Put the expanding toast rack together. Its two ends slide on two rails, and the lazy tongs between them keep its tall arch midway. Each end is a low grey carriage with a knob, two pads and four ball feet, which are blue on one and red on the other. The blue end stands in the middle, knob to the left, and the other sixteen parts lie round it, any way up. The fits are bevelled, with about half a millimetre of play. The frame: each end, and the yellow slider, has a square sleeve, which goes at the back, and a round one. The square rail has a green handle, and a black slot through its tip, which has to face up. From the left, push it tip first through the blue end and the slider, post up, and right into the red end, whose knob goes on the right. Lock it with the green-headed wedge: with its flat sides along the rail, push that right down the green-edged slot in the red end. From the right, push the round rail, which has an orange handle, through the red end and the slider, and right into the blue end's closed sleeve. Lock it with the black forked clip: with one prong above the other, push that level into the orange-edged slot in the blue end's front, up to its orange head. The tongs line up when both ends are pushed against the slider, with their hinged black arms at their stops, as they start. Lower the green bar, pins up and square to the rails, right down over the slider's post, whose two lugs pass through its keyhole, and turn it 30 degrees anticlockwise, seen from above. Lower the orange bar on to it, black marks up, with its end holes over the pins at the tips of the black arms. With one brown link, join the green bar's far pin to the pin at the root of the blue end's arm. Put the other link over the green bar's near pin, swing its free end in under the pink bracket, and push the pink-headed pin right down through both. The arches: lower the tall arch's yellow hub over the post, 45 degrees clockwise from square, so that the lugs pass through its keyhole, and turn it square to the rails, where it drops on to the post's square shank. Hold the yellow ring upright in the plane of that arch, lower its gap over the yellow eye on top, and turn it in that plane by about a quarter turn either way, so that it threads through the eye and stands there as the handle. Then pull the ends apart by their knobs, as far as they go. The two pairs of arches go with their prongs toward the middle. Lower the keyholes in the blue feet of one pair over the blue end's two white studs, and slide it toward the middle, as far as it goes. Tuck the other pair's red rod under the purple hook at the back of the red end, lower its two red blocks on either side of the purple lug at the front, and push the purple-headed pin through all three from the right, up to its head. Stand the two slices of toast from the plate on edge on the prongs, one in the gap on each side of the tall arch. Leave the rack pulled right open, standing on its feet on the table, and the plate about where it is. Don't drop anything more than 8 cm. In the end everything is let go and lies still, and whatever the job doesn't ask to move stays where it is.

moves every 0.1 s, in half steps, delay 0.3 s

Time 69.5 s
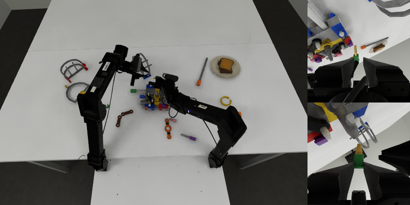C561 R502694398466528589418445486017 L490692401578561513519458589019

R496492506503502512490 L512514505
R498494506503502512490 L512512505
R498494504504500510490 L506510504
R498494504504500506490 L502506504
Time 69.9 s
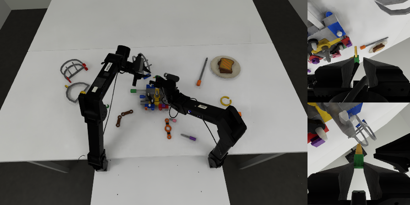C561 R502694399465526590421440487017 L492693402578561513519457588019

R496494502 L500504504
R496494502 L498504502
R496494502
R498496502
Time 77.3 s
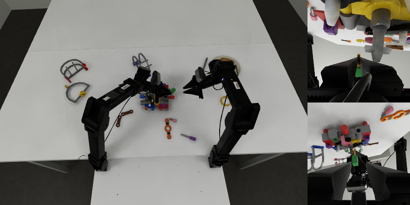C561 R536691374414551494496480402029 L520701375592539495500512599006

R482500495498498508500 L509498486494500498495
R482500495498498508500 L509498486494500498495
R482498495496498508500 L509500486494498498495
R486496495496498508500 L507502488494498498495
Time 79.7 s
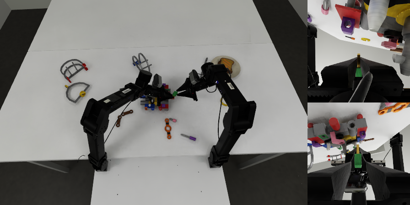C561 R527694372412545489500478403029 L522701370593535493500521598006

R494500504
R500498504
R500498502502500498471
R500498502502500498471
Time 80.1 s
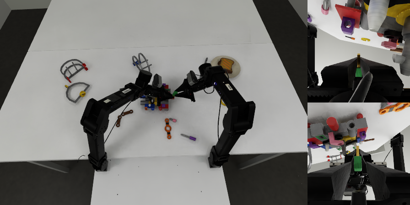C561 R525695371412545489500478403029 L522701370593535493500521598006

R502498502502500498486
R500498502502500500487
R500498502502500500488
R500498502502500500488
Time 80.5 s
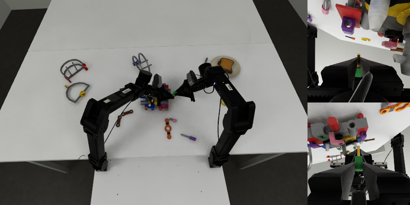C561 R525695372412546489500478402013 L522701370593535493500521598006

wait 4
L500502500500500500514
L500502500500500500513
L500502498500500500509
hold
hold
hold
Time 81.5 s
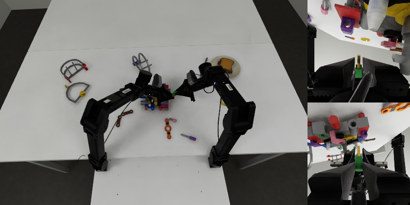C561 R525694372412546490500479402013 L522701370593536493499521598017

L484490501
L468486502
L458482502
L456484502
R493498516502500490490 L449484510496492504500
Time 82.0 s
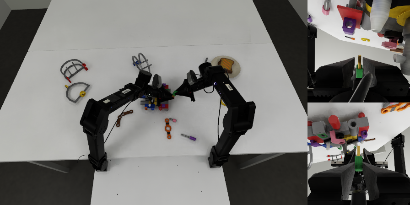C561 R525694372412546490500479402013 L520700370593535493499521598017

R486494531507498480490 L445484519494482508500
R482494545511498473490 L439484527494474510500
R482496549512500469490 L435486529491470512500
R480498549514502467490 L431486525491468512500
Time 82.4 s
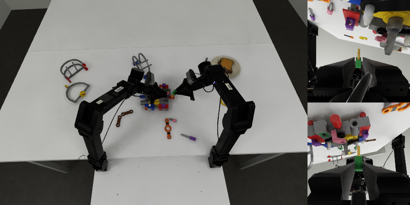C561 R523693376415553491500484401013 L509695374593538500491522597017

R480500549516502467490 L431486521491468512500
R482524543513504471490 L429488519489468512500
R486546537511504477490 L427490517489468512500
R490558532509504482490 L425490512489468512500
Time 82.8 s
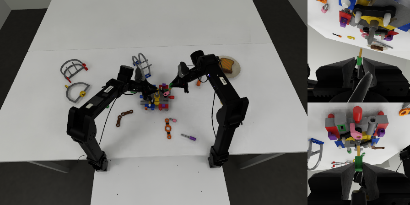C561 R519691384426567496499493400013 L498692378589543515473524593017

R493562528509504488490 L428490509490468510500
R495540518504502494490 L426492504490468510500
R497514514 L426494502490466510500
R500502508 L424494498490466510500
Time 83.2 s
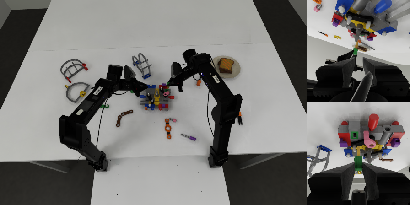C561 R516701389435576501497499400013 L482689381580551532450526583017

R500502506 L424492494490466510500
R500502506 L424494490490466508500
R500502504 L426494488490466508500
R500502504 L427496484490468508500
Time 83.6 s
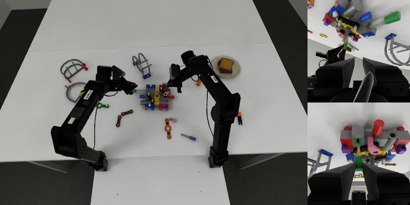C561 R516702390435576501497499400013 L468687380568558545432527568017

L427496480490468508500
L427498476490466508500
L427498474490466508500
L429500471492466508500
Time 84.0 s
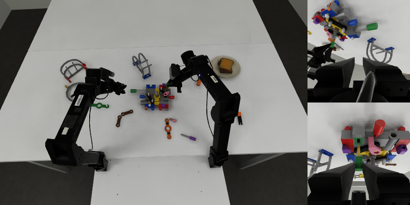C561 R516702390435576502497500400013 L454685377554563555418527550017

L432500467492466508500
L434500463490466506500
L434500463490466506500
L459502474494478504500
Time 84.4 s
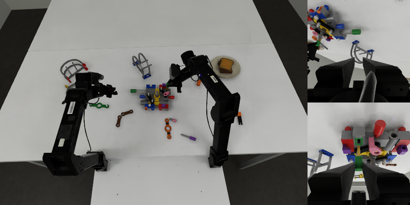C561 R516702390435576502497500400013 L442685372540568561409525533017

L465502476496480504500
L463502474496480504500
L461500472496478504500
L475502481496486502500
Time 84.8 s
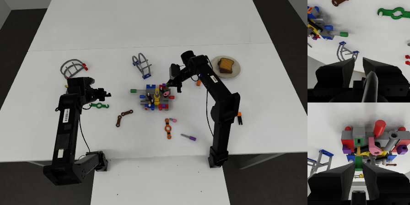C561 R516702390436576502497500400013 L433684366527572564404523514017

L481502483496488502500
L481502485496488502500
L481500485498488502500
L483500487498490502500
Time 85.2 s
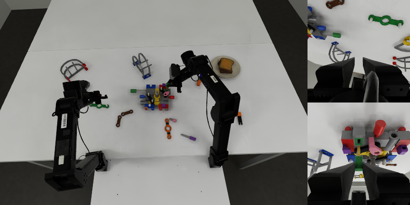C561 R516702390436576502497500400013 L428685362520574565403522505017

L485500487498492502500
L485500487498492502500
L487500487500492502500
L488500489500494502500
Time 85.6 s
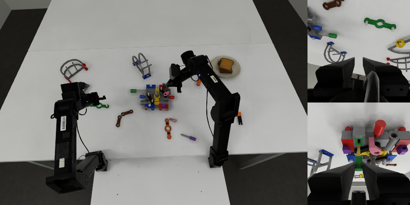C561 R516702390436576502497500400013 L425685360515575565402521499017

L492500494
L496500498
hold
hold
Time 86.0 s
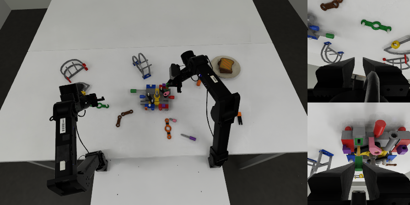C561 R516702390436576502497500400013 L424685359513575565402521496017

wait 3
R502508500
R502516500
R502518498
R500512500
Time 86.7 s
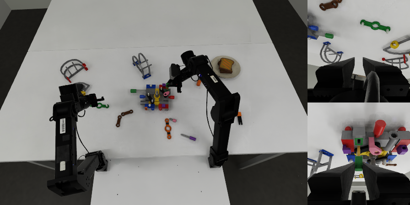C561 R516703390436576502497500400013 L424685359513575565402520496017

R500510500
R500510500
R500514498
R500516498
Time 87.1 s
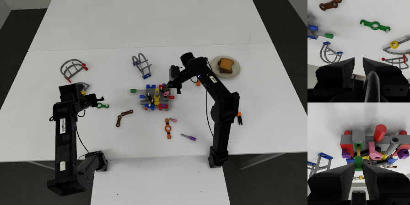C561 R516706390436576501497499400013 L424685359513575565402520496017

R500516500
R500512500
R500510500
R500510500
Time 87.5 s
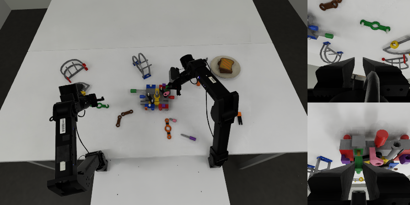C561 R516710390436577501497499400013 L424685359513575565402520496017

R500512500
R500512500
R500506500
R502506500
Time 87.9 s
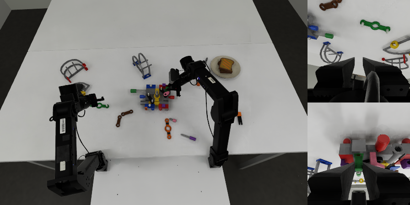C561 R516712390436577502496499400013 L424685359513575565402520496017

R502506500
R502506500
R502506500
R502506500
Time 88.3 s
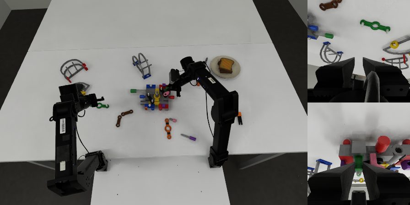C561 R516712390435576502496499400013 L424685359513575565402520496017

R502506500
R502506500
R502506500
R500504500
hold
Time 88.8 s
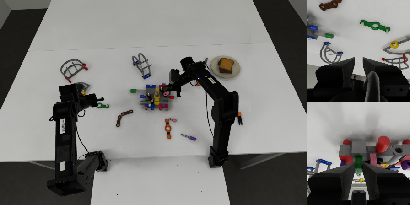C561 R516712390435576502496500400014 L424685359513575565402520496017

hold
R500502500500500500514
R500500500500500500511
R508488500500500500507
R516464499
R522458497
R526456495
R516466495
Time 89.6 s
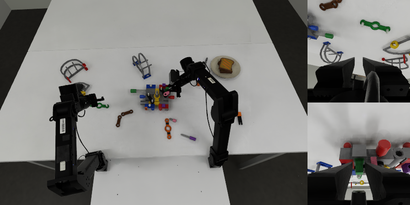C561 R517713390437577502496499400023 L424685359513575565402520496017

R504478494500498506500
R498484496500498506500
R494484496500498506500
R494484496500498506500
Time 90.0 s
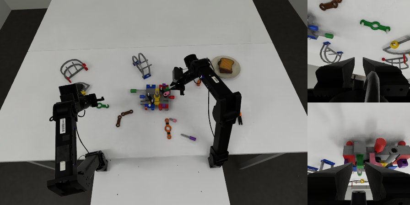C561 R522709391437578503495499400023 L424685359513575565402520496017

R496486496500498506500
R498488496
R498492498
R500494500
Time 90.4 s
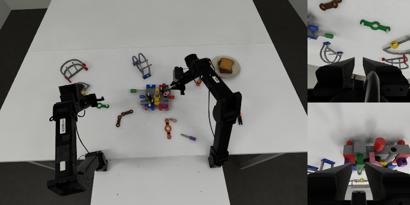C561 R521708391436577502496499400023 L424685359513575565402520496017

R500496500
hold
hold
hold
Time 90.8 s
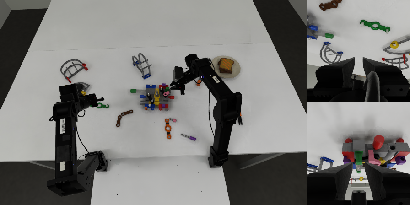C561 R521707390435576502496499400023 L424685359513575565402520496017

hold
R510504504496512496500
R518510509494522490500
R525514515493532484500
R529518519491538482500
R533516522491540482500
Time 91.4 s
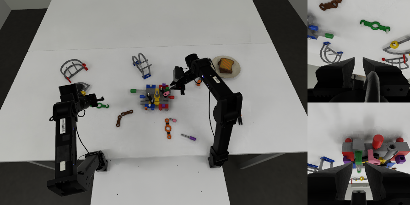C561 R522707390437577504492498400023 L424685359513575565402520496017

R533516522493542484500
R535512520495542486500
R535510522495544486500
R535508522497544486500
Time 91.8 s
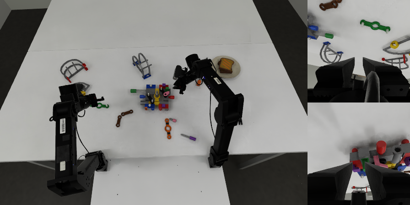C561 R527710393447584512469494405023 L424685359513575565402520496017

R535510522499544488500
R535508522498544490505
R535504522500544490505
R537502520502544490500
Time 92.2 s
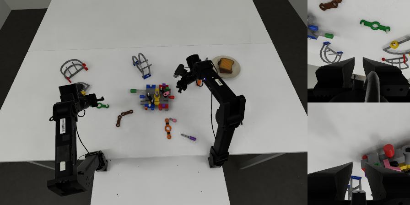C561 R533711395459588522445495416023 L424685359513575565402520496017

R537502520502546490500
R537500522504546492500
R539500520504546494500
R539496520506546494500
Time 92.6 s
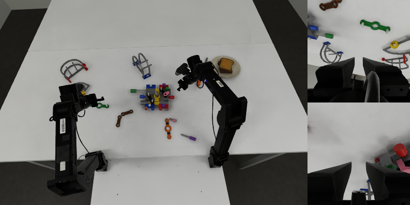C561 R539712398472591531423498436027 L424685359513575565402520496017

R539494520508546494500
R539494520510546494500
R539492518510546496500
R539490518512546497505
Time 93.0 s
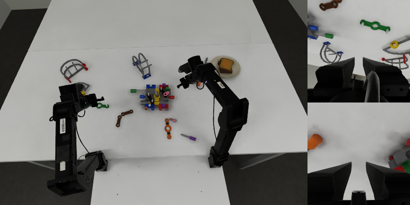C561 R545711400483590539409501458027 L424685359513575565402520496017

R539490518512546497505
R541492518514546499500
R541496516516546499500
R541502516518546499500
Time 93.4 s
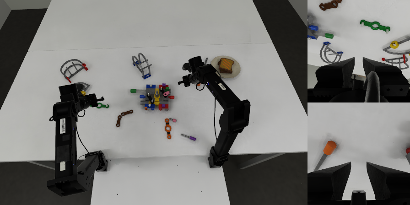C561 R551710402496589546401504484032 L424685359513575565402520496017

R541510516518544499500
R537516514518540501500
R533516512516536501500
R527510511514530499500
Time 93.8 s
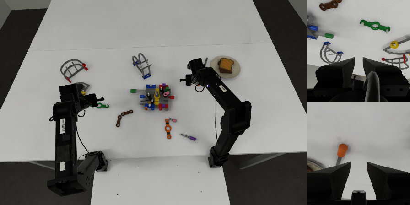C561 R556712403506585552400504506032 L424685359513575565402520496017

R521504511512522499500
R520504509510518498500
R518506507510516498500
R520506505510516496500
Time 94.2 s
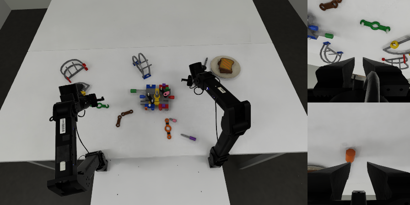C561 R560716404514582555403501523032 L424685359513575565402520496017

R520504507510516496500
R520504507510516496500
R518502507510514496500
R514500505508512496500
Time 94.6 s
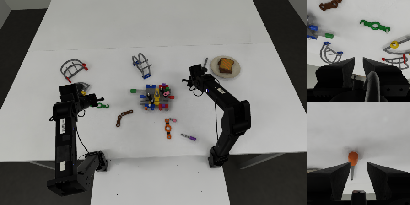C561 R561718403517581556404500529032 L424685359513575565402520496017

R512494507506508496500
R510494504504506496500
R510494504504504496500
R510494504504504496500
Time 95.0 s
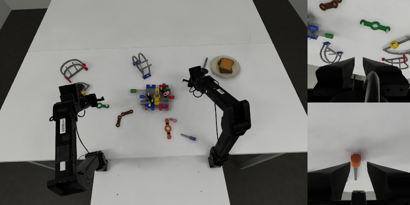C561 R562719404520580557406499533032 L424685359513575565402520496017

R508494504
R504498502
hold
hold
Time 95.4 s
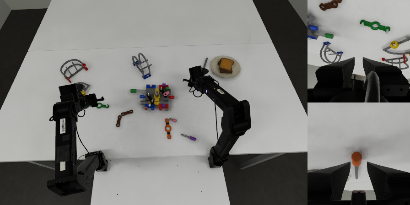C561 R563719404521579558406500535032 L424685359513575565402520496017

hold
R504510508
R505522516
R507526518
R503524514
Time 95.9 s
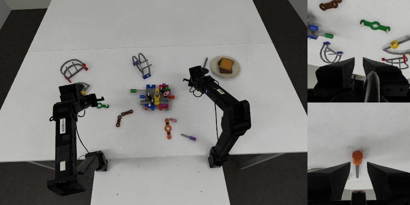C561 R564719405522578559407500536032 L424685359513575565402520496017

R501520512
R499520512
R498514508
R496508504
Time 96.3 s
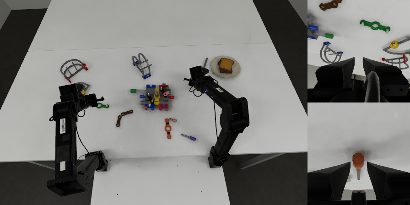C561 R565723408523578559407500537032 L424685359513575565402520496017

R496504502500498502468
R496504502498498502468
R498504500498498500479
R498504498498498500479
